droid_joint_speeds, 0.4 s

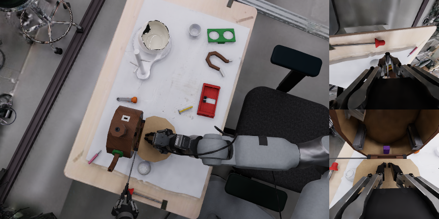R joints 107 -29 -162 122 61 -38 11, 459 -211 76, 65 31 -69, 42 -91 0, 20. L joints -48 -67 110 -124 76 -17 35, 393 6 65, 41 -33 -85, 87 41 27, 13. Camera 399 -233 1037, 8 -11 -99, -78 -62 1

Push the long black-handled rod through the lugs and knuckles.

[0.00, 0.00, 0.00, 0.00, 0.00, 0.00, 0.00, 1.00, 0.01, -0.03, -0.03, 0.03, -0.03, -0.01, 0.00, 1.00]
